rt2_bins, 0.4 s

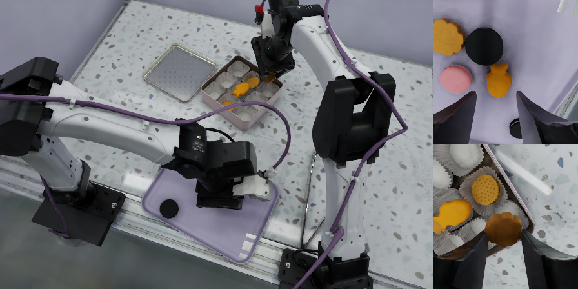R 457 -51 95, 36 23 -91, 55 -84 0, 39. L 98 -13 51, 6 -32 -95, -98 -18 0, 51. Camera -94 -78 718, 43 14 -89, 31 -95 0

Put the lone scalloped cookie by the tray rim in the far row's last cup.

0 126 126 103 128 128 127 255 126 128 110 129 127 131 102
